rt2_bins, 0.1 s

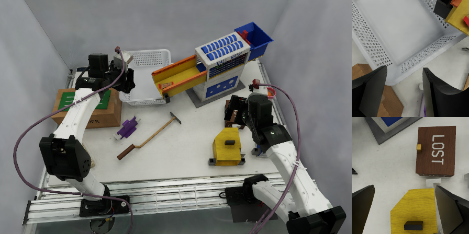R 285 -262 216, 84 0 -54, -12 -97 -20, 84. L 463 182 235, 68 -45 -57, -58 -82 -4, 50. Camera -141 10 932, 51 -3 -86, -7 -100 -1

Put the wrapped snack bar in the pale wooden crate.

0 128 128 128 128 128 128 0 129 117 131 126 125 120 103
